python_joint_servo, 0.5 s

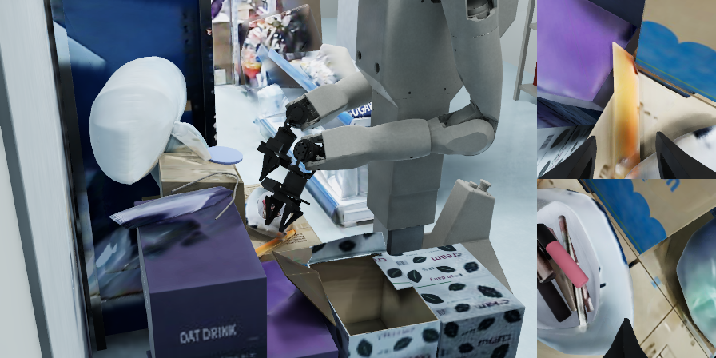R joints 19 -13 22 107 36 -32 27, 425 -50 99, 61 32 -72, 73 -58 36, 0. L joints -16 -1 -14 -99 35 29 -52, 444 157 61, 53 30 -80, 50 -86 1, 45. Camera 910 1718 998, -25 -86 -44, -96 28 0
right.servo_j([0.328, -0.224, 0.378, 1.860, 0.636, -0.555, 0.467])
right.gripper.move(0.000)
left.servo_j([-0.285, -0.012, -0.253, -1.725, 0.611, 0.513, -0.911])
left.gripper.move(0.045)

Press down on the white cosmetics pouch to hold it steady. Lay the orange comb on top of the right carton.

right.servo_j([0.326, -0.221, 0.376, 1.856, 0.634, -0.559, 0.471])
left.servo_j([-0.283, -0.016, -0.246, -1.721, 0.604, 0.518, -0.905])
left.gripper.move(0.046)
